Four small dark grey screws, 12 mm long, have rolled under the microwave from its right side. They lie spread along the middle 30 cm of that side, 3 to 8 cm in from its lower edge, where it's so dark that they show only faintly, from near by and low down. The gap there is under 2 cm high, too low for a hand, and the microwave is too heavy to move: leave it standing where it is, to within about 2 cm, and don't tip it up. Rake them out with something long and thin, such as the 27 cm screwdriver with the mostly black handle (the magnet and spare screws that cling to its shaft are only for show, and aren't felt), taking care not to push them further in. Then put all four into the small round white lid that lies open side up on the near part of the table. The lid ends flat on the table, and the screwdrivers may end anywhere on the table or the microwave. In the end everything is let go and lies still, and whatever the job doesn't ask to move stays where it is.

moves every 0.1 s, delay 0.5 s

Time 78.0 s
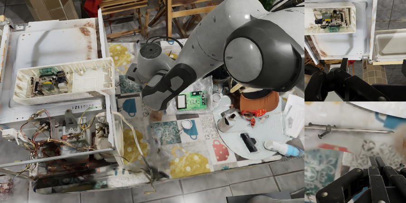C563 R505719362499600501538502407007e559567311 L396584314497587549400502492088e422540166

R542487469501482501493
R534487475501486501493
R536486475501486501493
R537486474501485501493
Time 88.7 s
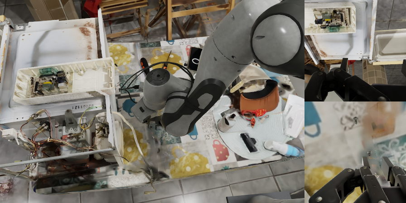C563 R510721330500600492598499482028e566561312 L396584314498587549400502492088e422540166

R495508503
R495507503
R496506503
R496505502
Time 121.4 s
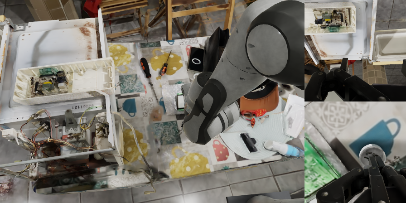C563 R547721335500600500450500413006e562553306 L396584314498587549400502492088e422540166

hold
hold
R499499500500500500523
R499499500500500500523
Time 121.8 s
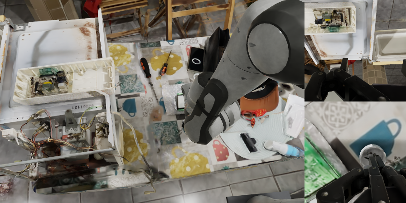C563 R548721335500600500451500413006e562553306 L396584314498587549400502492088e422540166

R499499500500500500521
R499499500500500500512
hold
hold
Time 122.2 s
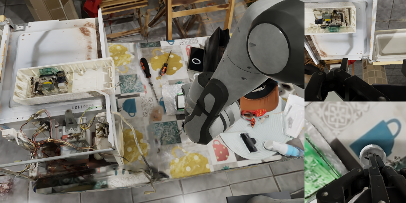C563 R548721335500600500450500413006e563553306 L396584314498587549400502492088e422540166

hold
hold
hold
hold
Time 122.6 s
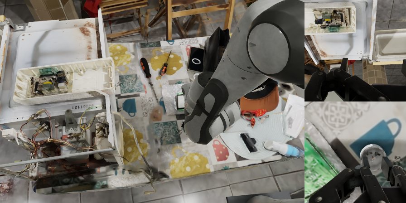C563 R548721335500600500450500413028e563553306 L396584314498587549400502492088e422540166

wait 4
R500490499
R500481499
R498462499500500500513
R497444497500500499513
R496430493499500499532
R496421491498500499524
R497421488498500499540
R499424488498501499533
R502439487498501499532
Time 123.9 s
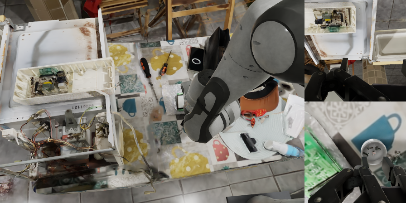C563 R546717337499600501450501413035e564550304 L396584314498587549400502492088e422540166

R504452487498501499523
R505471487498501499515
R506484489498501499507
R507493490
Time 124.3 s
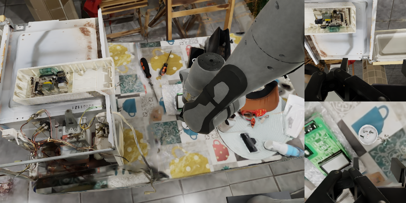C563 R542698338499600502451501413061e569535293 L396584314498587549400502492088e422540166

R506497491
R505497492
R505497494
R504496495
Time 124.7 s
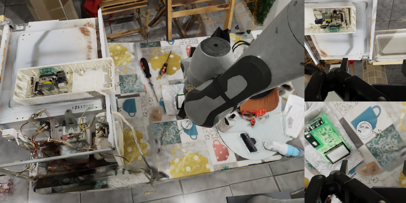C563 R541684337500600502451502413089e574526282 L396584314498587549400502492088e422540166

R503496497
R502497498
hold
hold
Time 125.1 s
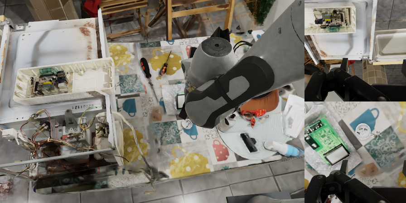C563 R542684335500600501450501413089e574525281 L396584314498587549400502492088e422540166

hold
hold
hold
hold
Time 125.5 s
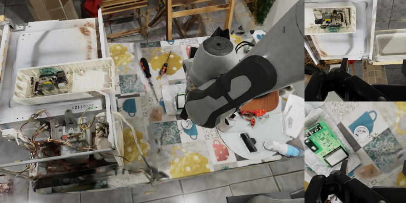C563 R542683334500600500449500414089e575524280 L396584314498587549400502492088e422540166

hold
hold
hold
hold
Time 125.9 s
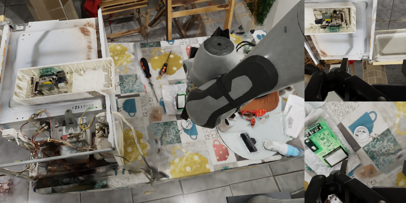C563 R543683334500600500450500413089e575524279 L396584314498587549400502492088e422540166

hold
hold
hold
hold
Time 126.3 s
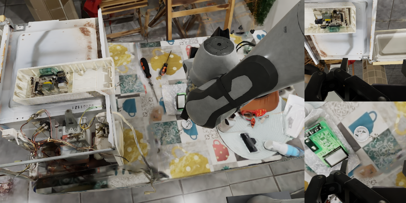C563 R543683334500600500450500413089e575524279 L396584314498587549400502492088e422540166

hold
hold
hold
hold
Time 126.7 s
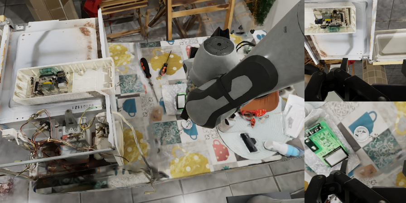C563 R543683334500600500450500413089e575524279 L396584314498587549400502492088e422540166

hold
hold
hold
hold
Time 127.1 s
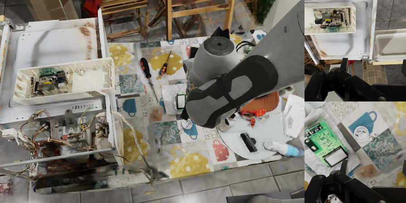C563 R543683334500600500450500413089e575524279 L396584314498587549400502492088e422540166

done
